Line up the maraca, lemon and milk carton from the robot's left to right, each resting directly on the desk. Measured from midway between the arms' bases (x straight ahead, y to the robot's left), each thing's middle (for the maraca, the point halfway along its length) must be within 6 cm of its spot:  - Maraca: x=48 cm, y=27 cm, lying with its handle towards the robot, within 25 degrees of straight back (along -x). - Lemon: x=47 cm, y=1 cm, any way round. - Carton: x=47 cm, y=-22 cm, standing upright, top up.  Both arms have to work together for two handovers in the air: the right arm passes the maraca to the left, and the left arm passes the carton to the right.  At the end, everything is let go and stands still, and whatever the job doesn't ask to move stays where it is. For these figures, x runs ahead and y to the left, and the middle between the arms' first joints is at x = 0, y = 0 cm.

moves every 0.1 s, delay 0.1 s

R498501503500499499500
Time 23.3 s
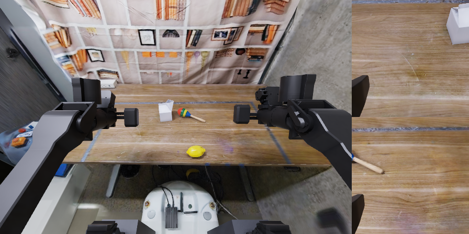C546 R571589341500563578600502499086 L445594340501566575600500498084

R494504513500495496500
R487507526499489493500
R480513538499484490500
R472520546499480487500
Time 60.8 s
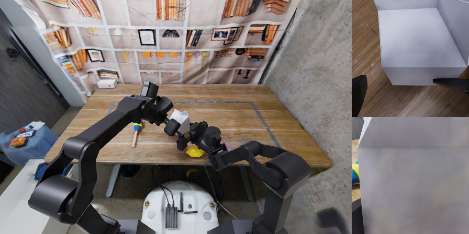C546 R507631358434511575575502566071 L493617353550576541566497425087

hold
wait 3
R508501504500502500490
R529505512500507500490
R557510520499513500490
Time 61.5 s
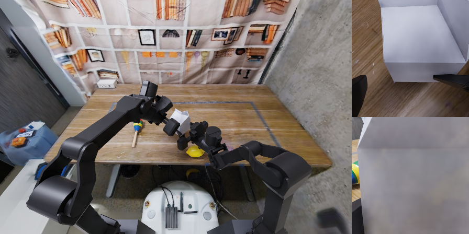C546 R509631360436511576577502564071 L493617353550576541566497425087

R579512523498519499490
R592513520498521499490
R595513513498522499490
R588511506499520499490
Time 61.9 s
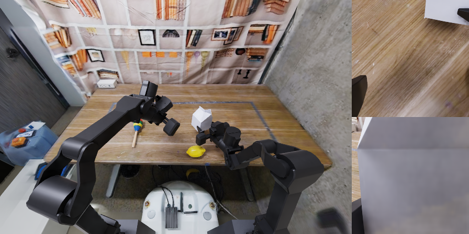C546 R541636367458513590591502542071 L493617353550576541566497425086

R569510499499516500490
R543506497500510500490
R517503498500504500490
R503501500
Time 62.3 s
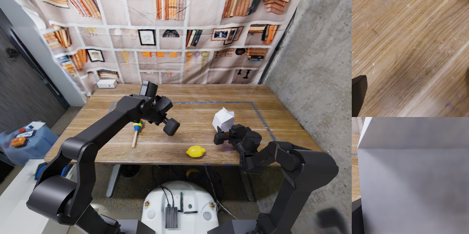C546 R566638366476514596597502523071 L493617353550576541566497425086

hold
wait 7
R500502500
R499505499
R500509500
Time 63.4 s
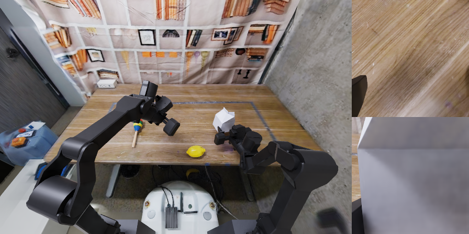C546 R566639367476514596597502524071 L493617353550576541566497425086

R500512500
R500515500
R500515500
R500513500
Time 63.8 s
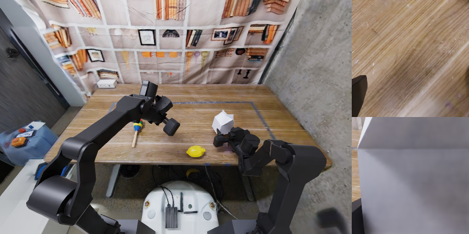C546 R565644366476514596597502524071 L493617353550576541566497425086

R500512500
R500513500
R500509500
R500506501
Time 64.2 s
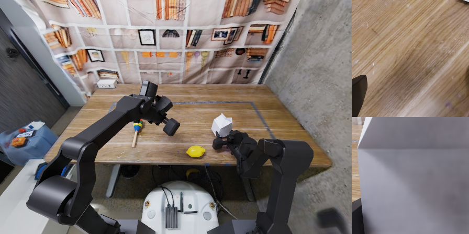C546 R565649366476514596597502524071 L493617353550576541566497425086

R500504501
R500504500500500500517
R500500500500500500517
R500500500500500500514
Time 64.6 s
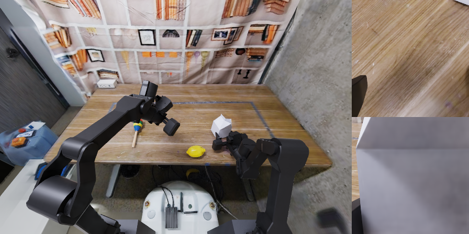C546 R565651366476514596597502524081 L493617353550576541566497425086

hold
hold
hold
hold
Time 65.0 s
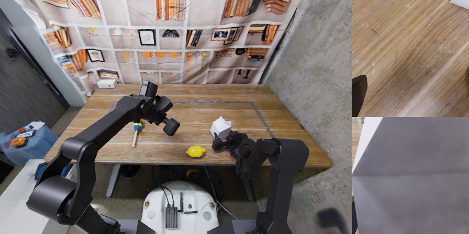C546 R565651366476514596597502524086 L493617353550576541566497425086

hold
R501499497498500500500
R502498494497501499500
R503496490496501499500
R504495487495501498500
R504494486494501498500
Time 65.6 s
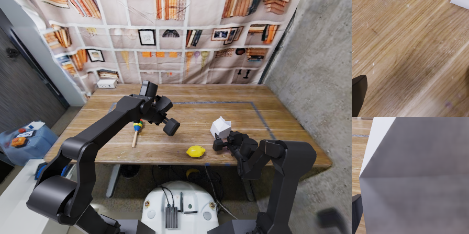C546 R566650364477518596597502523086 L493617353550576541566497425086

R504496489495501499500
R504495490495501499500
R503495489495501499500
R503496488495501499500
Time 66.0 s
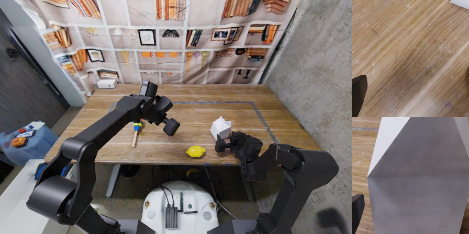C546 R567647359478525594598502522086 L493617353550576541566497425086

R503496489496501499500
R503495491496501499500
R502496492496501499500
R502497492497501499500
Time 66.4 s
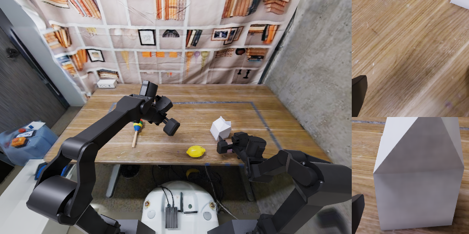C546 R568645355480531593598502521086 L493617353550576541566497425086

R502498493497500499500
R501498496
R503497493497501499500
R502493490496501499500
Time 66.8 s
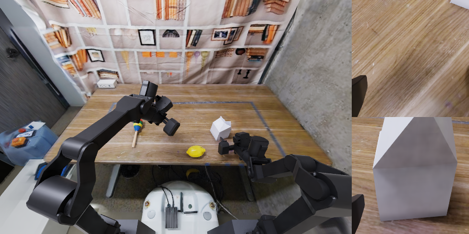C546 R569644353481535592598502520086 L493617353550576541566497425086

R504493488495501499500
R503495489496501499500
R502496493
R501497495499500500500
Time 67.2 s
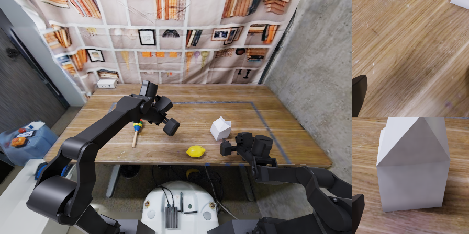C546 R570641349482540590598502519086 L493617353550576541566497425086

R501499498
hold
hold
hold
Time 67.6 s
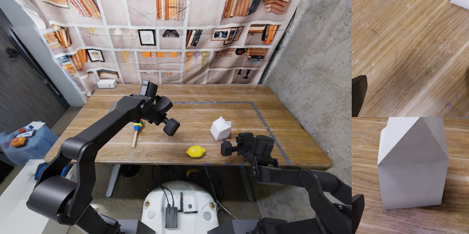C546 R570641348482540590598502518086 L493617353550576541566497425086

L508507496500504502500
L527524484499514507500
L547542468498526513500
L554553457498533516500
L547549456499532514500
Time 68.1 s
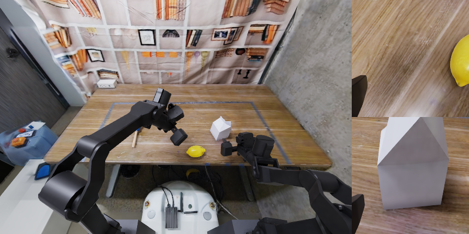C546 R570641348482540590598502518086 L505627344549582528545503411086

L531533467499522509500
L512515485499509504500
L502503498
hold
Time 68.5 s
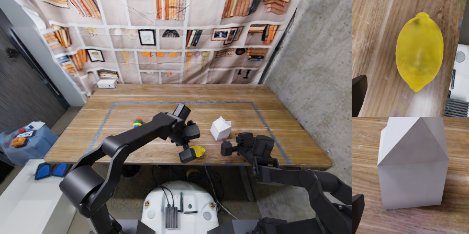C546 R570641348482540590598502518086 L515638333546588514520505402086

hold
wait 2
L503505501
L506510501
L507514502
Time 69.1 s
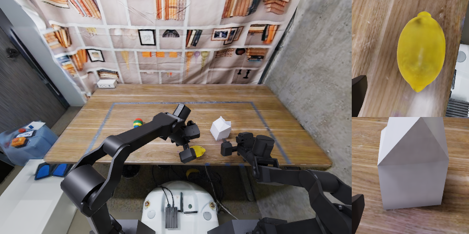C546 R570641348482540590598502519086 L515640334546588514520505402086

L507514502
L507513502
L507512502
L506513502
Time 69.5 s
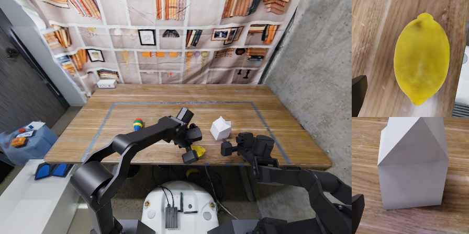C546 R570641348482540590598502519086 L518645334546588514520505402086

L507514502
L507514503
L507513503
L507512502
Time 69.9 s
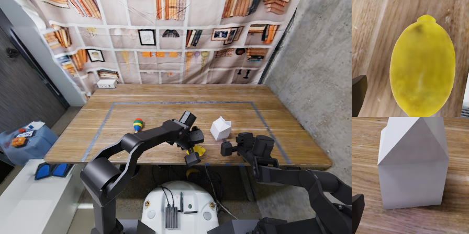C546 R570641348482540590598502519086 L521650335545588514520505402086

L506512502
L504508502
L504508502
L504508502
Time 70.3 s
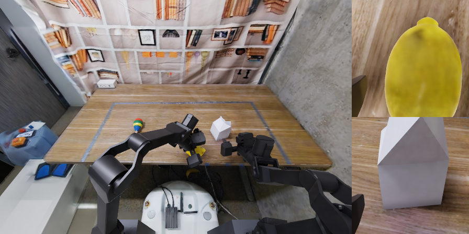C546 R570641348482540590598502519086 L523655336545588514520505402086

L504508502
L504506501
L502504501500501500460
L500501500500501500460
